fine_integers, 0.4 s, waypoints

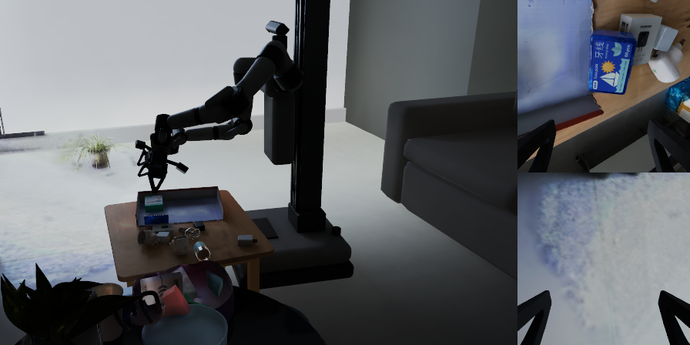R 600 -281 37, 76 -14 -64, 0 -98 22, 89. L 546 199 123, 21 47 -86, -3 88 48, 76. Base. Camera 573 1972 820, -21 -91 -34, -97 23 0
59953,-28106,3673,26735,1347,12238,8911,54585,19908,12263,335,28393,7264,7611,0,0,0

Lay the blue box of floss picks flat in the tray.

59947,-28103,3679,26742,1343,12237,8905,54765,23988,7571,1859,28236,8225,7571,0,0,1
